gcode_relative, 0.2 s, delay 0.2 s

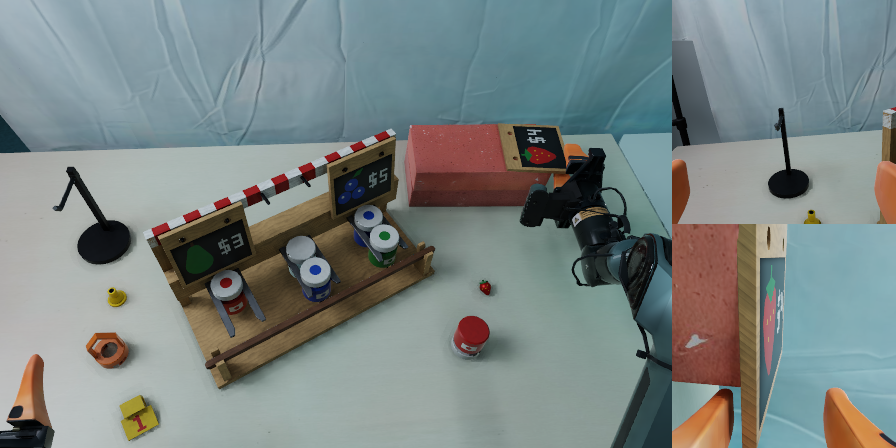R 568 -471 112, 99 -8 -10, 10 -2 99, 50. L 186 308 249, 100 5 2, 5 -99 -13, 100. Camera -13 -46 746, 59 -3 -80, -5 -100 0

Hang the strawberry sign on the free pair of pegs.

T1 G91 G1 X0.0 Y0.0 Z0.0 A0.0 B0.0 C0.0 S49.9
